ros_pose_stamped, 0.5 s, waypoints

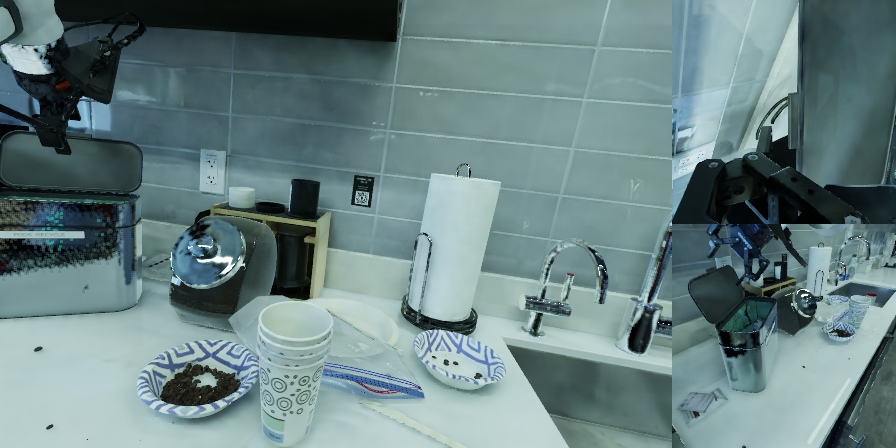R 548 501 320, 42 58 -69, -41 -56 -72, 86. Camera 267 -289 341, 84 50 -20, 53 -84 11
pose: {position: {x: 0.5483, y: 0.5014, z: 0.3202}, orientation: {x: -0.875, y: 0.286, z: -0.119, w: 0.373}}
gripper: {position: 0.0862}

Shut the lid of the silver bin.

pose: {position: {x: 0.5662, y: 0.5246, z: 0.2935}, orientation: {x: -0.874, y: 0.286, z: -0.120, w: 0.373}}
gripper: {position: 0.0858}
